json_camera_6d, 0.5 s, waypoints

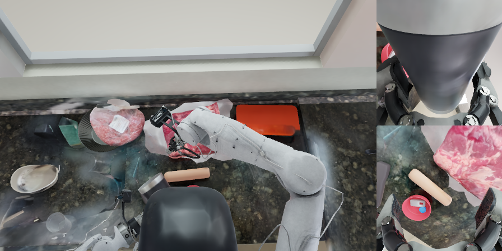R -34 55 1149, -26 22 94, 65 -68 34, 115. L -77 267 1091, 78 -54 31, 27 -16 -95, 96. Camera 1262, 0 -44 -90
{"right": {"position": [-0.034, 0.055, 1.149], "rotation": [-0.711, -0.703, -0.032, 0.655, -0.677, 0.335], "gripper": 0.115}, "left": {"position": [-0.077, 0.267, 1.091], "rotation": [-0.562, -0.827, -0.026, 0.272, -0.155, -0.950], "gripper": 0.096}}

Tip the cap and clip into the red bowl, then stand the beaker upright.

{"right": {"position": [-0.034, 0.055, 1.149], "rotation": [-0.708, -0.705, -0.029, 0.657, -0.674, 0.336], "gripper": 0.115}, "left": {"position": [-0.130, 0.255, 1.099], "rotation": [-0.569, -0.732, -0.374, 0.519, 0.033, -0.854], "gripper": 0.056}}
